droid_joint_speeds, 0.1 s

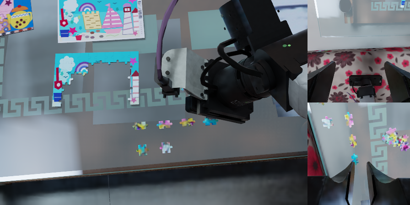R joints 19 110 81 -44 -28 -60, 363 -113 47, 8 53 -85, 99 -12 2, 22. L joints 10 85 111 -87 6 9, 277 340 294, 50 -1 -87, -1 -100 1, 87. Camera 155 -28 704, 32 1 -95, -7 -100 -3

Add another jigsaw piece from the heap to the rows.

[0.09, 0.24, 0.38, -0.04, 0.62, 1.35, 0.76, 0.00, 0.00, 0.00, 0.00, 0.00, 0.00, 0.00]
